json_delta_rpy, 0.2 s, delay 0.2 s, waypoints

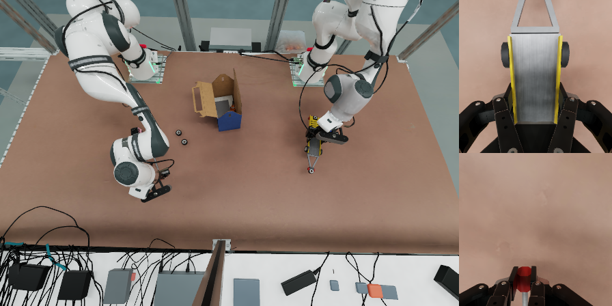R 683 -311 58, -13 -8 -99, 44 -90 1, 20. L 485 465 81, 17 -7 -98, -21 -98 3, 63. Camera 839 28 932, -32 0 -95, -2 100 1

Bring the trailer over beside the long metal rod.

{"right": {"position": {"x": 10.1, "y": 5.9, "z": -8.1}, "rotation": {"roll": 1.1, "pitch": -0.3, "yaw": -15.4}, "grip": 0.00}, "left": {"position": {"x": 33.0, "y": -80.0, "z": -3.7}, "rotation": {"roll": 1.7, "pitch": 0.7, "yaw": -14.4}, "grip": 0.26}}
